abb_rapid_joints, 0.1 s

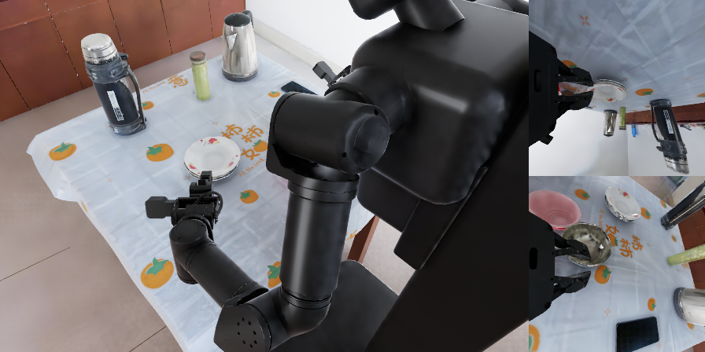R joints -9 -50 26 -100 -77 46 -17, 435 -242 55, 46 31 -83, 16 -95 -26, 29. L joints 16 26 6 -101 108 40 18, 419 181 108, 67 -56 -49, 38 -32 87, 13. Camera -212 527 909, 50 -44 -75, -67 -75 0
T_ROB_R: MoveAbsJ [-8.6,-49.6,25.7,-100.3,-76.7,45.6,-16.7], vmax, fine, tool0;
T_ROB_R: g_MoveTo 29.1;
T_ROB_L: MoveAbsJ [16.4,25.6,6.5,-100.5,108.3,40.2,17.8], vmax, fine, tool0;
T_ROB_L: g_MoveTo 13.0;

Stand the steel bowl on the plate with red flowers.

T_ROB_R: MoveAbsJ [-9.3,-48.9,26.1,-99.4,-76.2,45.7,-16.4], vmax, fine, tool0;
T_ROB_R: g_MoveTo 30.3;
T_ROB_L: MoveAbsJ [18.6,26.3,7.9,-102.3,109.2,40.5,18.2], vmax, fine, tool0;
T_ROB_L: g_MoveTo 12.9;
